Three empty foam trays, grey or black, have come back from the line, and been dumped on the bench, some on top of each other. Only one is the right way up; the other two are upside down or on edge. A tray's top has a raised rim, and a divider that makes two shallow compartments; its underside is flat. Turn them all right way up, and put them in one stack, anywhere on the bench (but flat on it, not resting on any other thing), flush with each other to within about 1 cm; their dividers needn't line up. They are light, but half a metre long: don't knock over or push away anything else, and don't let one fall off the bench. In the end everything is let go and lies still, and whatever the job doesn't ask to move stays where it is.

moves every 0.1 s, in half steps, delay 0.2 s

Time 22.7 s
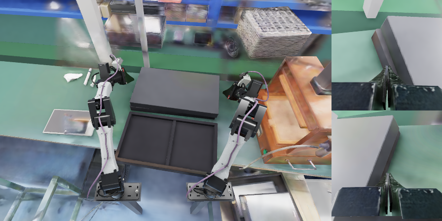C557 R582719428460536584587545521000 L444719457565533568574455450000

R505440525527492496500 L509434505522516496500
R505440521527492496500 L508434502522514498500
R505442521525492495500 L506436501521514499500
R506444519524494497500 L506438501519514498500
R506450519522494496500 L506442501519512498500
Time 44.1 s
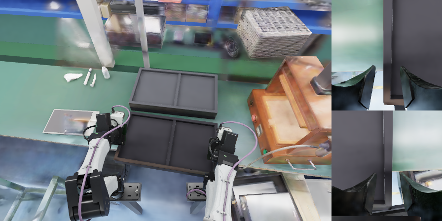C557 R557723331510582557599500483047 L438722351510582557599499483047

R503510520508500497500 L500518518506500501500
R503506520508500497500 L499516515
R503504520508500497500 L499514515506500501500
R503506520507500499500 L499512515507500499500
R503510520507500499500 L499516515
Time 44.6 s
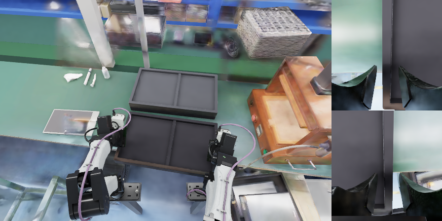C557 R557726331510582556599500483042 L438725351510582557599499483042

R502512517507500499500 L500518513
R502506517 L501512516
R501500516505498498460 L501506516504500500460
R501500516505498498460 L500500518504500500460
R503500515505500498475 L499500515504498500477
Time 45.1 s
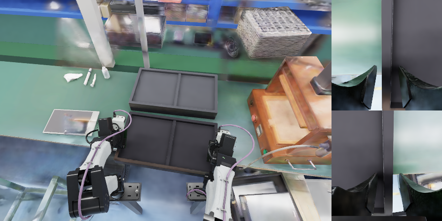C557 R557728331510582557599500483033 L438728351510581557599499483033

R500500513504500500484 L502500514505498498484
R500500513504500500484 L502500514504500500484
R500500513504500500484 L500500513503500499484
R500500513 L500500513
R500500513 L500500513
R500500513 L500498513
R500500513 L500498513
R500500513 L500498513
R500500513 L500498513
R500500513 L500498513
R500500513 L500498513
R500500513 L502498514
R500500513 L502498514
R500500513 L500498513
R500500513 L500498513
R500500513 L500498513
R500474513 L500472513
R501446512 L500444513
R500420513 L500420513
R501398512 L501400512
R502390514 L502390513
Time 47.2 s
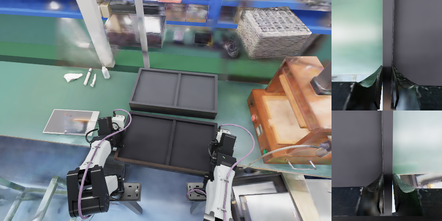C557 R557726332510581557599500483017 L438726352510582557599500483017

R502392514 L502390513
R504394531 L506394528
R507398544 L506398541
R510422559 L510424559
R512442567 L512444569
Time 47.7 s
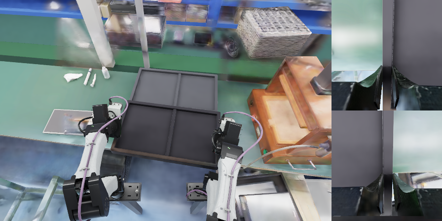C557 R558707338509579560599500484017 L438707357510580559599500484017

R512456567 L510458568500498500490
R513462579 L511464578
R514464591508500497490 L511462587509498500490
R516466596508502497490 L514464599509498500490
R514468577511502497490 L512466581512498499490
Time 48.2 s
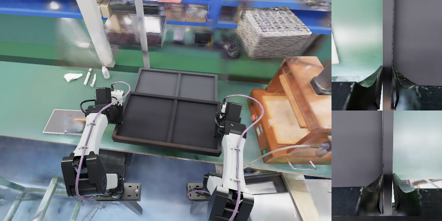C557 R559701350508583555599500485017 L440701369509583555599499484017

R514466582511502497490 L512466585514498498490
R515464589513502498490 L512466590514498498490
R516464608511502497490 L514464608513498498490
R514468586511502497490 L511468591514500498490
R514468586511502497490 L510470589513500498490
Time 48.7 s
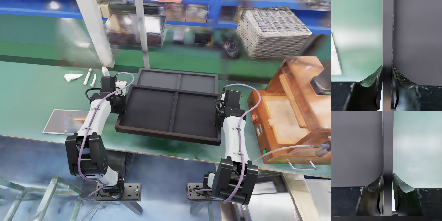C557 R561700364508584554599501485017 L441700382509584554599500485017

R514470586511502497490 L512468590512498499490
R516470603511502497490 L515468607512498499490
R513474579508502497490 L510474580510498498490
R512478576505500498490 L510480573507498499490
R513480579 L510480577507498499490
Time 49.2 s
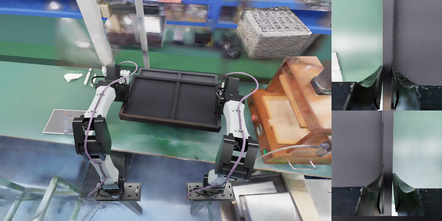C557 R564699381508582556599500485017 L444700399509582556599499485017

R516482591505502498490 L513480592507498499490
R513490592 L514488595
R513492588 L512492590
R511492582 L510490582
R509490556 L506488557
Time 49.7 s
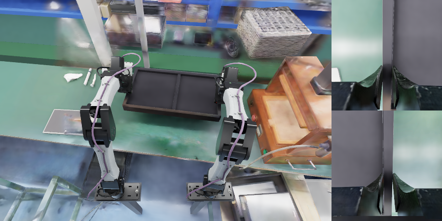C557 R566700398508582557599500485017 L446700416509582557599499485017

R506490546 L504488545
R507488539 L504488540
R507490544 L505488543
R507492535 L504494536
R507496526 L504496527
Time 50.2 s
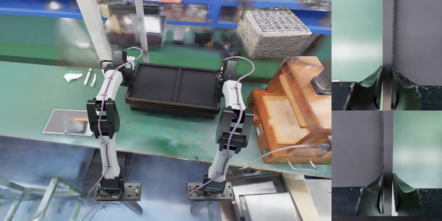C557 R567700407508581558599500485017 L447700426509581558599500485017

R505494521 L502496522
R505492521 L503494520
R505492521 L502496519
R505494521 L502496519
R504494518 L501496516
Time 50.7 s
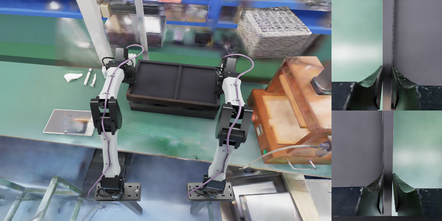C557 R568701413508581559599501485017 L448701431509580559599500485017

R503492511 L502496510
R503492506 L502496505
R503490504 L501494503
R503490504 L500494504
R503490506 L500492504
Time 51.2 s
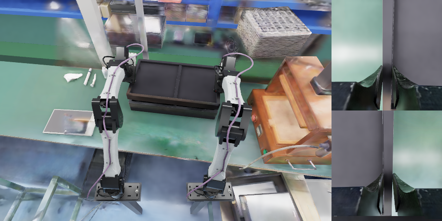C557 R568702414508581558599501485017 L448701432509581558599500485017

R503490504 L502492505
R504494502 L502494505
L499500502
R502504496
R501504498
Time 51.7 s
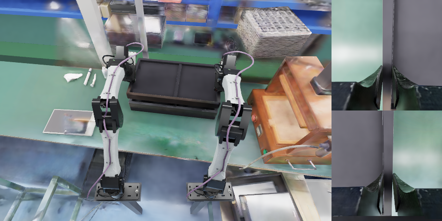C557 R568700415508581559599500485017 L448700433509580559599499485017

hold
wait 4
R504516502503500499490 L501514503504500500490
R503526504505500498490 L503526504507500499490
R504532505507500499490 L503530504507500499490
R499526511511498501490 L495510504511498501490
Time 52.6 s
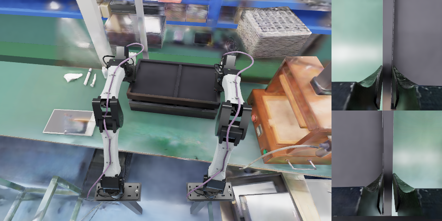C557 R569702414510582557599498485017 L449705433511581557599498485017

R498512517514498503490 L494490508514498503490
R497512514512498504490 L497496510512498502490
R495506513512498504490 L500496509509500500490
R496506512510498503490 L501502507507500499490
R496510512510498503490 L499508506507500499490
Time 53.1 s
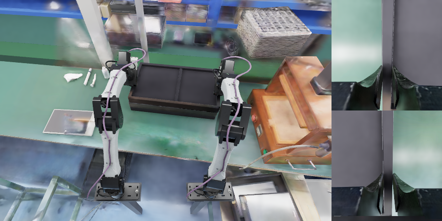C557 R569707414511582556599498484017 L449708432509581558599499485017

R495514509508498502490 L499512506507500499490
R495516509507498504490 L499516506
R495514509507498504490 L499516506
R495514509507498504490 L499516506
R495514509507498504490 L499516506
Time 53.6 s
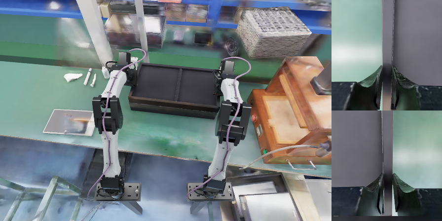C557 R569708414511581557599498484017 L449708432509580559599500485017

R495514509507498504490 L499516506
R495514509507498504490 L499516506
R495514509507498504490 L499516506
R495514509507498504490 L499516506
R495514509507498504490 L499516506
R495514509507498504490 L499516506
R495514509507498504490 L499516506
R495514509507498504490 L499516506
R495514509507498504490 L499516506
R495514509507498504490 L499516506
R494518511507498504490 L499522506
R494520512507498504490 L496526507
R494520512507498504523 L496526507503500499523
R494520512507498504523 L496526507501500498523
R494520512507498504519 L497526505501500498519
R486520511505494507500 L501526498
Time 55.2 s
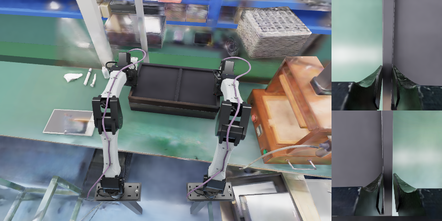C557 R571708414514581557598496483037 L449708433508579561599500486038

R484520510505494507500 L500526496
R484520510505494507500 L501526494
R484520510505494507500 L501526494
R485496503505494507505 L499502488496502500505
R484474496503494506505 L498478481496502500505
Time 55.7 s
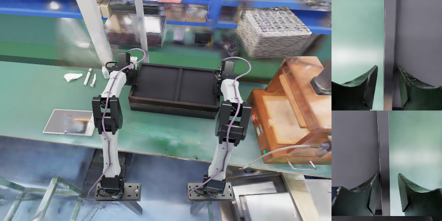C557 R571708414514580558598496482038 L449708434509578562599500486039

R484454478504494509510 L493460465496504498509
R484436460507492513507 L490442450497504496506
R488426435509490514511 L480430426497506492511
R492416415512490515508 L475416408501508489508
R498426425511492513505 L481414423506510489505
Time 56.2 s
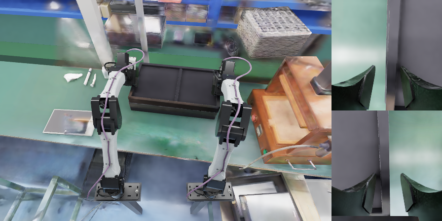C557 R570706413512581558598497483049 L447708432508579561599500487050

R502438422511490514508 L482416425509512487508
R498452418511486514508 L485428425510514485508
R498462409510484516505 L485440420507516486505
R499452407512484515509 L480434422512516486508
R497444411517482515508 L481426425517516484508
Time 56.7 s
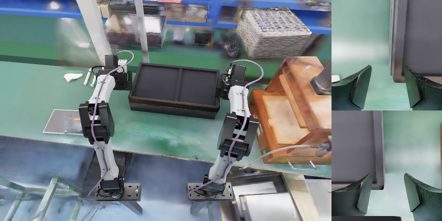C557 R573698399507578562598505482063 L440700417513579560599492488063

R493450413515482515505 L485428425517518484505
R491454410515482515508 L486426427519518485509
R489458409512480515508 L488430428519518485508
R485462411512480515505 L492438428516518486505
R479466435511480513500 L502446445513518489500
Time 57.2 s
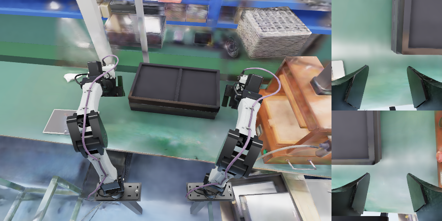C557 R578691383501574567598513484075 L432694403521576562598484486076

R473472443510480512509 L508450450512518490508
R472476449508482511509 L513460448507518490508
R476478447508484511505 L512464441505516491505
R477476450509486509500 L511464445505514491500
R475476458509484509500 L513464448505514491500
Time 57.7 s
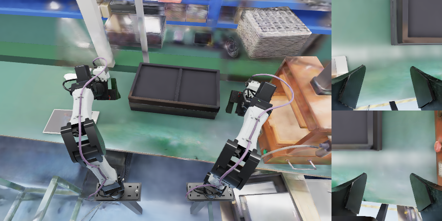C557 R580688373496572569598518487086 L427689396527570566596480482086

R472478463509484509500 L518468453504514493500
R473480466509486509500 L517470455504512493500
R475480467510486507500 L519472456504512493500
R475478467510488507500 L516470456504512493500
R473480470508488506500 L517470459504512493500
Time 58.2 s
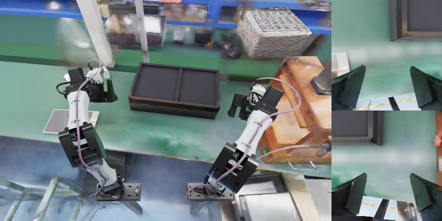C557 R581686367492571570597521489086 L425687392529569566596478481086

R472482476508488506500 L521472464503512495500
R472484481506488505500 L524474467503510495500
R473484483507488504500 L525476470503510495500
R474484484507490504500 L524476472503510495500
R473484486507490504500 L523476473502510496500
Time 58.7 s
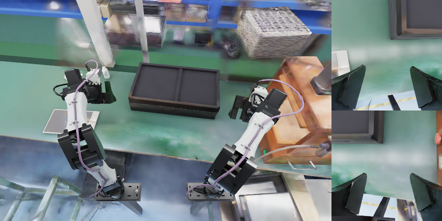C557 R581686365491570571597522491086 L424686390531568567595477480086

R473484486509490505500 L523476473502510496500
R477484488507492504500 L519478476502508496500
R484492492504494505500 L513486484502506496500
R492498498 L506496492
R497502501 L501504498
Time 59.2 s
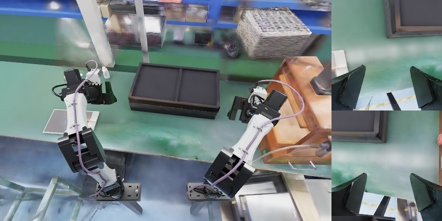C557 R578683363488568573597523494086 L427683387534567566594476476086

L500506500
L499506502
R502504501 L498504504
R502504501 L498504504
R502504501 L498504504
R502504501 L498504504
R502504501 L498504504
R502502501 L498504504
L498504504
L498502504
L498502504
L498504504
L498502504
L498502504
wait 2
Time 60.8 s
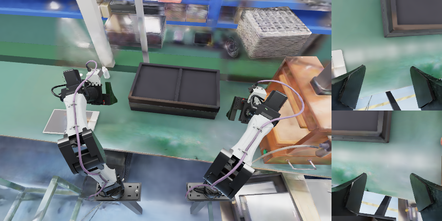C557 R577683363486567573597525496086 L427683386535567566593475475086

hold
hold
hold
hold
hold
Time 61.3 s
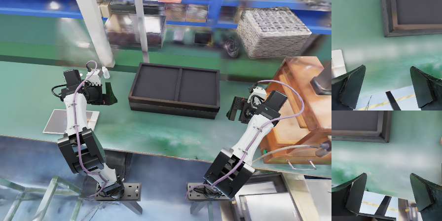C557 R577683363486567573597525496086 L427683386536567565593475475086

done
